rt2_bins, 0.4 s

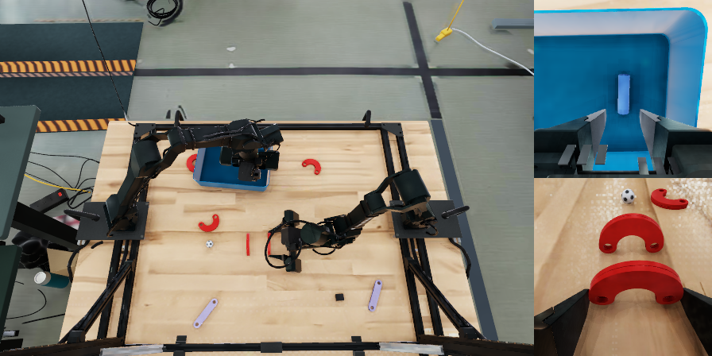R -72 -8 19, 0 86 -50, 100 0 0, 71. L 192 60 52, 13 -2 -99, -12 -99 0, 36. Camera -289 18 1036, 40 -1 -92, -1 -100 1

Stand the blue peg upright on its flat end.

0 128 128 127 128 128 128 158 129 128 123 130 127 126 143
